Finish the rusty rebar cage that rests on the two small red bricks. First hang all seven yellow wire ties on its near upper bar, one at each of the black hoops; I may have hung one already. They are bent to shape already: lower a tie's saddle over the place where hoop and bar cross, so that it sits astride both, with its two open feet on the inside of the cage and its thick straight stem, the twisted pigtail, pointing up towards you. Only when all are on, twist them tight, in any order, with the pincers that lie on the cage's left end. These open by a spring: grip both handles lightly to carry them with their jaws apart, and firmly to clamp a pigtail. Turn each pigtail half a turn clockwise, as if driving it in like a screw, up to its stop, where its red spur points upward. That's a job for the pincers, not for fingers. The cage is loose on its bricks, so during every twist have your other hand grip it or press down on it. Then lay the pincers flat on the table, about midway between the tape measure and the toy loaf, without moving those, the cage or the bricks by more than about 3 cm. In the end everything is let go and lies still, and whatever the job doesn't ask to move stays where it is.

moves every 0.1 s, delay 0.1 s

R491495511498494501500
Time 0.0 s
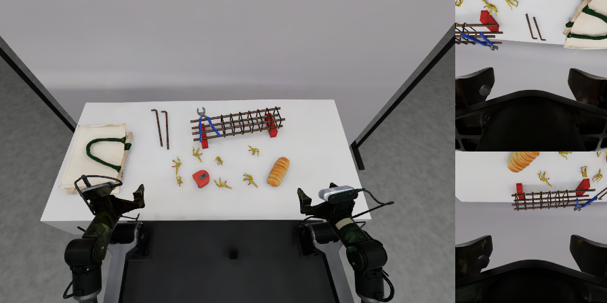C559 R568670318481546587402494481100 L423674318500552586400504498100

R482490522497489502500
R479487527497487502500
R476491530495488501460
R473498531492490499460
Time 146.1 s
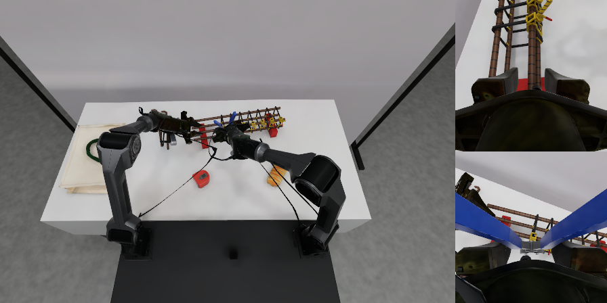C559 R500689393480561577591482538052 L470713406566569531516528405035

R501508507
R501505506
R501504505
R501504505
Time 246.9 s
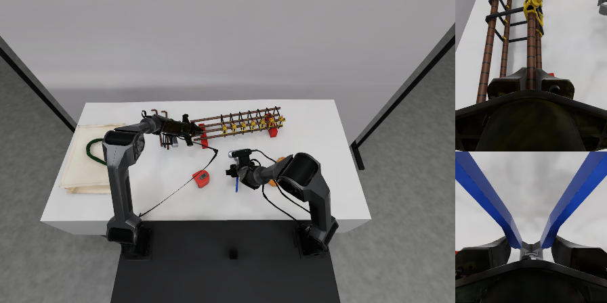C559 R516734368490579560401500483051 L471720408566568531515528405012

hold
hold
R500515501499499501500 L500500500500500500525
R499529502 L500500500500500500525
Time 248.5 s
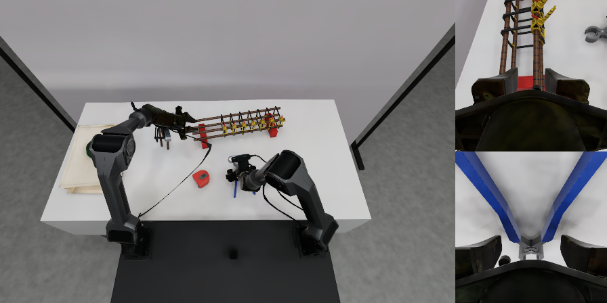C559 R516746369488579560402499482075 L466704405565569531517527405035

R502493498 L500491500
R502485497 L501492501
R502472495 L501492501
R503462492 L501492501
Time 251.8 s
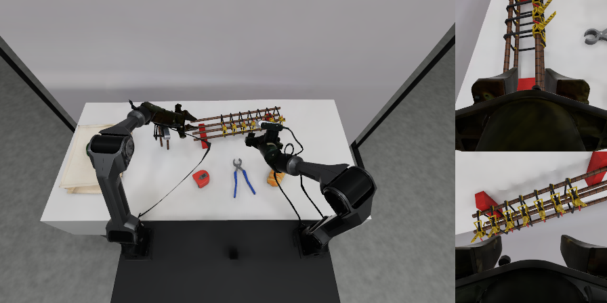C559 R533697384487558580403476502075 L466702406566569531515528405035

hold
hold
hold
hold
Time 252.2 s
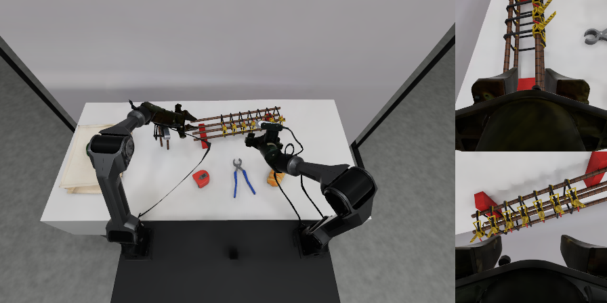C559 R532697384487559580403476502075 L466702406566569531515528405035

hold
hold
hold
hold
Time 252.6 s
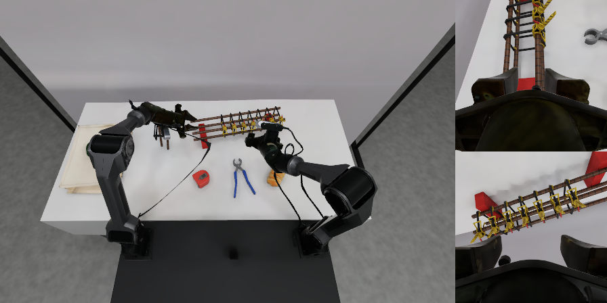C559 R533697384487559580403476502075 L466702405566569531515528405035

hold
hold
hold
hold
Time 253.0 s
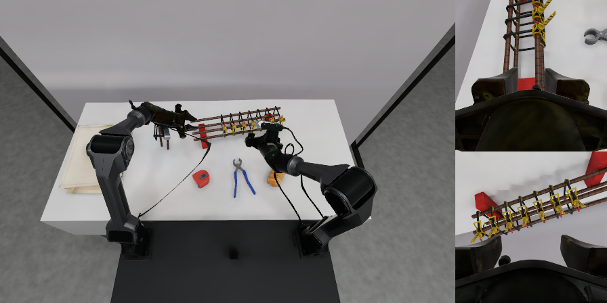C559 R533697384487559580403476502075 L466702405566569531515528405035

hold
hold
hold
hold
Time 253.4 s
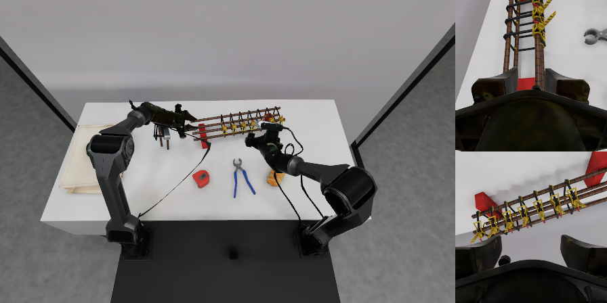C559 R533697384487559580403476502075 L466702405566569531515528405035

done
